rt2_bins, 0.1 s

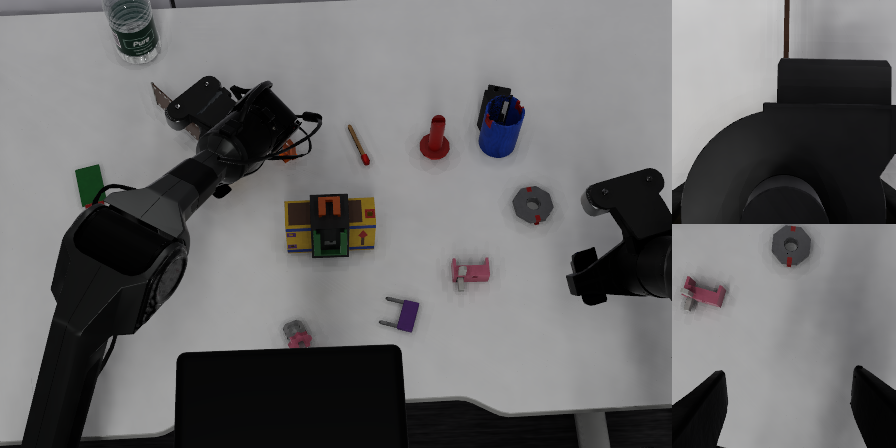R 231 -293 177, 46 12 -88, 26 -97 0, 65. L 457 122 22, 28 26 -92, 67 -74 0, 63. Camera -193 17 1144, 45 -2 -89, -5 -100 0

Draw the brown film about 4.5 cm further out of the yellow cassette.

0 128 128 128 128 128 128 88 128 128 128 128 128 128 98
